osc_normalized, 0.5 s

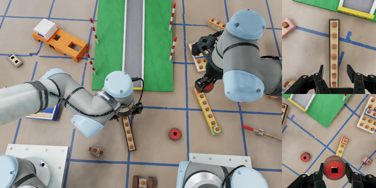R 329 -267 223, 0 0 -100, 60 -80 0, 52. L 242 22 72, 0 0 -100, 27 -96 0, 59. Camera -4 -44 900, 39 1 -92, 5 -100 1

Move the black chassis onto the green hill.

[0.000, 0.000, 0.000, 0.000, 0.000, 0.000, 0.72, 0.004, -0.002, -0.082, 0.000, 0.000, 0.000, -0.36]
